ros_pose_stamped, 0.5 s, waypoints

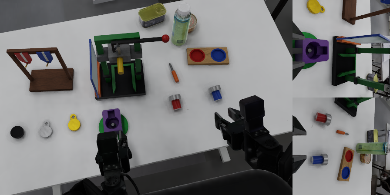R 374 -236 117, 76 13 -64, 17 -98 0, 35. L 373 93 72, 82 -1 -57, -1 -100 0, 39. Camera 136 32 900, 39 -6 -92, -16 -99 0
right_pose: {position: {x: 0.3743, y: -0.2357, z: 0.1165}, orientation: {x: -0.901, y: -0.080, z: -0.424, w: 0.036}}
right_gripper: {position: 0.0354}
left_pose: {position: {x: 0.3733, y: 0.0934, z: 0.0715}, orientation: {x: 0.887, y: -0.002, z: 0.462, w: 0.002}}
left_gripper: {position: 0.0392}

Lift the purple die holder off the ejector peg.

right_pose: {position: {x: 0.3742, y: -0.2356, z: 0.1166}, orientation: {x: -0.901, y: -0.079, z: -0.424, w: 0.036}}
right_gripper: {position: 0.0364}
left_pose: {position: {x: 0.3674, y: 0.0933, z: 0.0338}, orientation: {x: 0.888, y: -0.003, z: 0.459, w: 0.003}}
left_gripper: {position: 0.0404}
